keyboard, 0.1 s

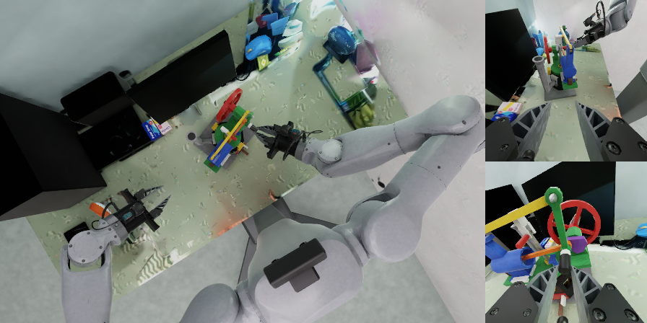R 51 973 142, -82 41 40, 55 35 76, 16. L -230 904 -54, 61 58 54, 67 0 -75, 34. Camera 1154, 0 100 4, 100 0 0

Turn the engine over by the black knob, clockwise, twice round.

R> d2 r1 w3 x16
